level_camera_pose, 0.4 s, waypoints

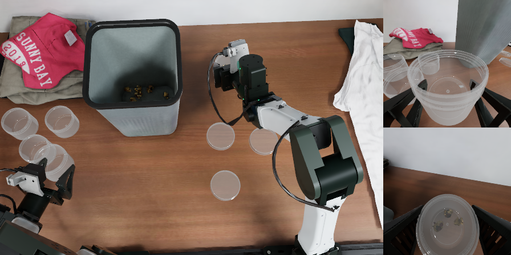R 106 820 525, -28 46 85, 95 0 31, 83. L -352 825 213, 27 24 93, 96 -11 -25, 79. Camera 922, 0 93 36, 100 0 0
R527705381472546585595500531083 L412706303527524593596489475079

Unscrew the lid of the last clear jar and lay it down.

R527698371474544586596500530042 L414724301524526594597500476038
